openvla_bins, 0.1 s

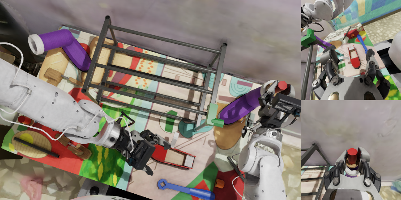R 393 -46 741, 35 -92 20, 94 34 -8, 29. L 27 171 725, 84 47 28, -50 86 5, 85. Camera 960, 0 -22 -98

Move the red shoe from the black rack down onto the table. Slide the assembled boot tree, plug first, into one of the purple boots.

128 129 130 128 128 128 0 128 128 128 128 128 128 180
